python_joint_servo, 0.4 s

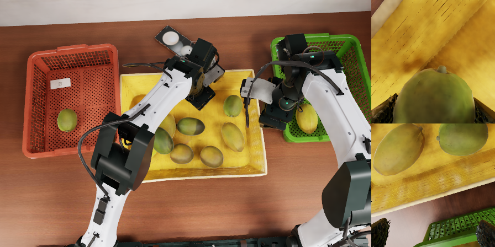R joints 5 103 87 -71 -9 -66, 341 -193 147, 4 17 -99, 95 -32 -2, 79. L joints -31 134 110 -50 -1 17, 446 -15 54, 25 -13 -96, -73 -67 -9, 57. Camera 41 24 898, 35 0 -94, -4 -100 -1
right.servo_j([0.082, 1.790, 1.513, -1.243, -0.158, -1.148])
right.gripper.move(0.079)
left.servo_j([-0.541, 2.333, 1.918, -0.872, -0.019, 0.301])
left.gripper.move(0.057)

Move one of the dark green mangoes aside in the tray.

right.servo_j([0.253, 1.819, 1.544, -1.215, -0.132, -0.941])
right.gripper.move(0.080)
left.servo_j([-0.400, 2.132, 1.825, -0.952, 0.135, 0.230])
left.gripper.move(0.052)
